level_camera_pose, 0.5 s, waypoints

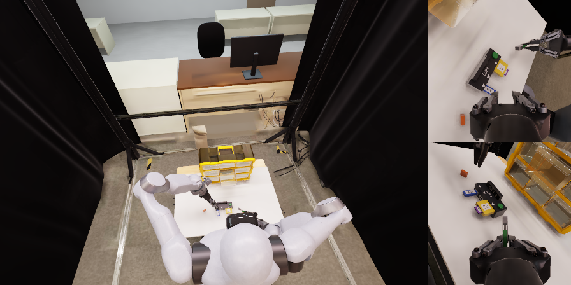R 178 1323 422, -43 63 65, 50 -42 75, 11. L -17 1267 434, 48 83 -28, 49 -52 -70, 31. Camera 1383, -2 78 63, 100 3 0
R545831356457563565550458575011 L496817358548583472549448430031

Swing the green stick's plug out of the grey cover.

R530829357440552561524439576000 L495817359547584473550449430032
